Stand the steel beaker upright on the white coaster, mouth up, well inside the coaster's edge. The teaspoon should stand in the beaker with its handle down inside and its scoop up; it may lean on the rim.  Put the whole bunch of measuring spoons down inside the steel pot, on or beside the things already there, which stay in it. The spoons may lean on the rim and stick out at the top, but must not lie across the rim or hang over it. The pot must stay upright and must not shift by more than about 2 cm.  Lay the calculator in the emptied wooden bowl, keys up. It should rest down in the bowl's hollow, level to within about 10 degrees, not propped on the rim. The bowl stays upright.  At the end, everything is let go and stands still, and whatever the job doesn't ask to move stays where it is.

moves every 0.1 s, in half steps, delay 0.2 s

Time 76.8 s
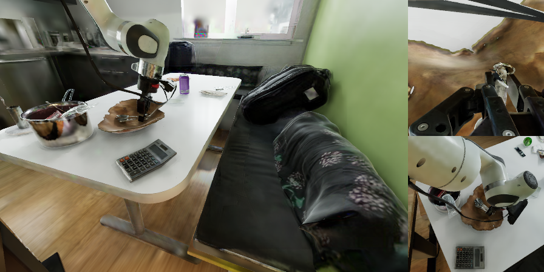C530 R440573405473595484506485401019e413436332

R502500498500500500484
R502500498500500500484
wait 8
R500476498
R500454498
R500422498499504496490
R498394500495508491490
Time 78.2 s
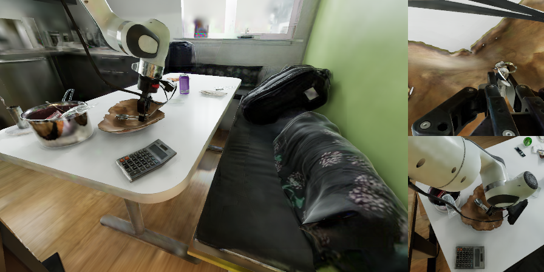C530 R440573404473595484506485401016e413435331

R490368498489514482490
R483350493484520473490
R474346485479524466490
R469346479478526462490
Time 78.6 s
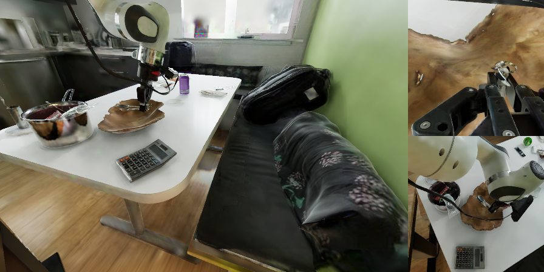C530 R443560405477596483500483402016e409429329

R468354472476528459490
R469362468477528457490
R469372468477530457490
R471378469476530459490
